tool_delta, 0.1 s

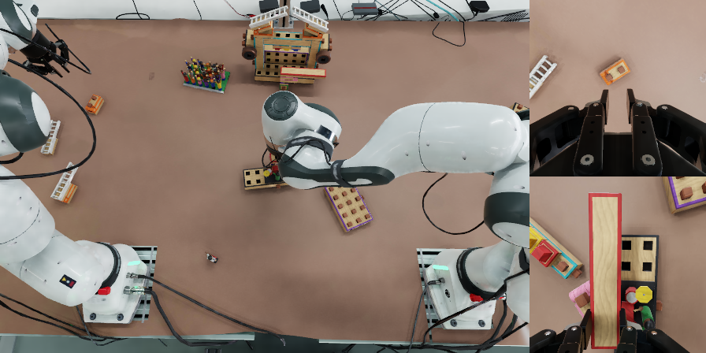R 43 923 385, 5 99 10, 13 9 -99, 31. L -643 834 639, 0 100 8, 77 -5 63, 23. Camera 1044, -1 95 33, 100 1 0

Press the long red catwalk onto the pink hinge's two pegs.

R498495501501502501469 L500500500500500500501
